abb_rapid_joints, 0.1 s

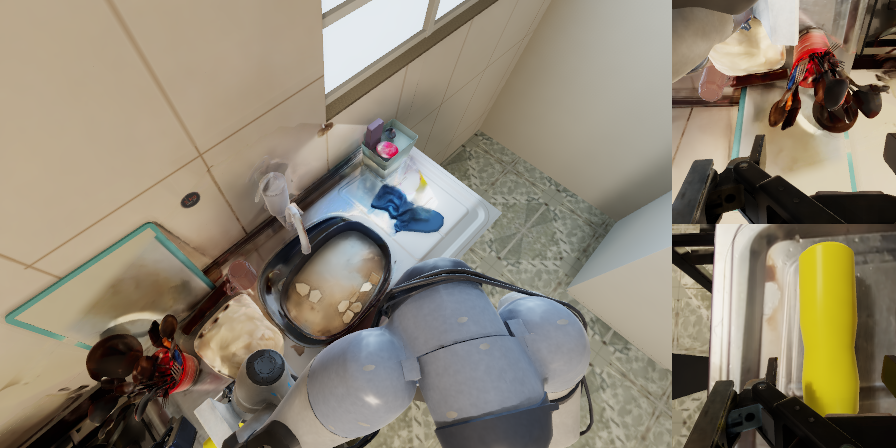R joints 40 27 19 -128 57 172 89, 322 265 69, -1 45 -89, 100 1 -1, 80. L joints 4 -63 7 -159 2 126 9, 351 294 442, 49 -1 -87, 2 100 0, 88. Camera 221 41 1007, 32 -31 -90, -69 -72 0
T_ROB_R: MoveAbsJ [40.4,27.4,18.8,-128.4,57.1,172.3,89.0], vmax, fine, tool0;
T_ROB_R: g_MoveTo 80.2;
T_ROB_L: MoveAbsJ [3.7,-63.1,7.5,-158.9,1.9,125.9,8.7], vmax, fine, tool0;
T_ROB_L: g_MoveTo 87.9;

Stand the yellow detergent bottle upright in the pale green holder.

T_ROB_R: MoveAbsJ [40.1,32.7,19.9,-124.4,57.8,174.9,87.2], vmax, fine, tool0;
T_ROB_R: g_MoveTo 79.8;
T_ROB_L: g_MoveTo 88.0;
